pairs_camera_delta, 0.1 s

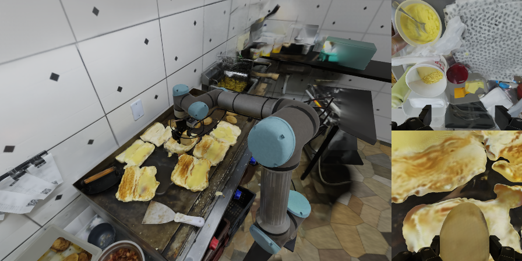R -68 48 1019, 0 75 66, -69 48 -54, 70. L -500 589 39, -43 47 77, -51 57 -64, 87. Camera 904, 1 -76 -65

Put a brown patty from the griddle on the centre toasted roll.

R: rotation rx=+0.0 ry=+0.1 rz=+0.0 grip=+12
